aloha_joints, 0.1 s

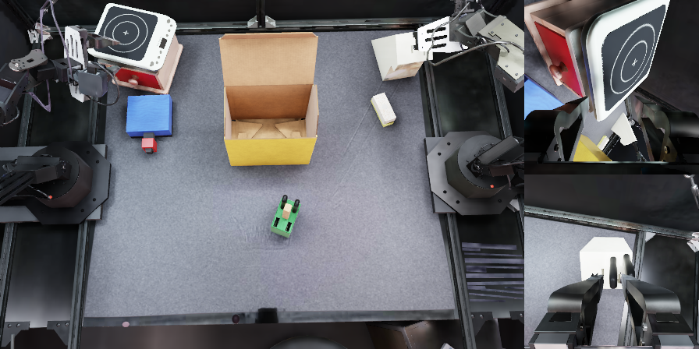R joints -58 -38 47 -14 48 29, 262 -359 198, 55 9 -83, 17 -99 1, 19. L joints 86 -38 64 -65 39 159, 255 333 161, 53 -61 -59, 63 -18 75, 52. Camera -285 9 1010, 29 0 -96, -2 -100 -1
[1.501, -0.656, 1.120, -1.137, 0.689, 2.777, 0.97, -1.021, -0.664, 0.814, -0.242, 0.837, 0.499, 0.34]

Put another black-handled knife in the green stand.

[1.501, -0.656, 1.120, -1.137, 0.689, 2.777, 0.98, -1.027, -0.649, 0.832, -0.243, 0.821, 0.498, 0.34]
